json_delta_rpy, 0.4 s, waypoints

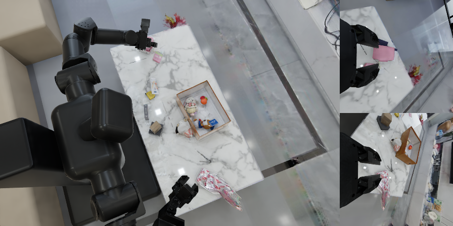R 287 -270 185, 64 30 -70, 42 -91 1, 36. L 363 623 90, 22 41 -89, 87 -49 -1, 59. Camera 179 -232 1457, 11 26 -96, 93 -36 0

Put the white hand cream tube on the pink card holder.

{"right": {"position": {"x": 0.1, "y": 0.0, "z": 0.0}, "rotation": {"roll": -0.1, "pitch": 0.0, "yaw": 0.0}, "grip": 0.45}, "left": {"position": {"x": -37.6, "y": -166.3, "z": -22.9}, "rotation": {"roll": 0.5, "pitch": -0.4, "yaw": 12.6}, "grip": 0.68}}
